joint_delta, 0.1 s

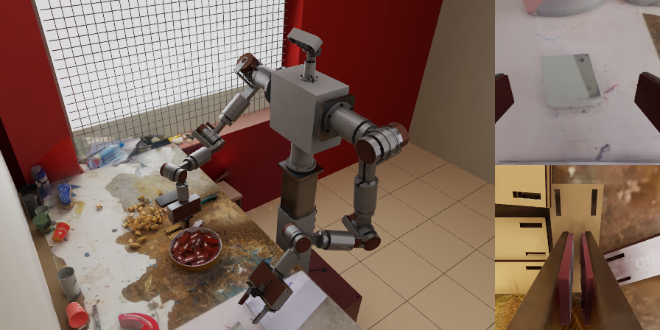R joints 138 -88 -123 -52 26 94 108, 506 -191 17, 1 1 -100, -99 -11 -1, 4. L joints -83 -87 107 -116 14 64 -18, 544 417 130, 72 1 -69, 0 -100 -2, 84. Torso joints 224. Base. Camera 999 1126 1316, -44 -70 -56, -85 53 0

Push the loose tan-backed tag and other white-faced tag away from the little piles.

R493503499490500504503499 B500500500
